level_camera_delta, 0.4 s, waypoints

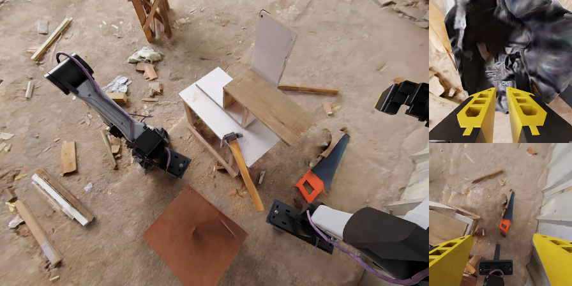R 425 394 235, 20 88 42, 90 1 -44, 94. L -363 883 347, 1 100 -2, 94 -2 -34, 16. Camera 692, -2 92 39, 100 3 0

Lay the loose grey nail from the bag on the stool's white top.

L491538499501493501499
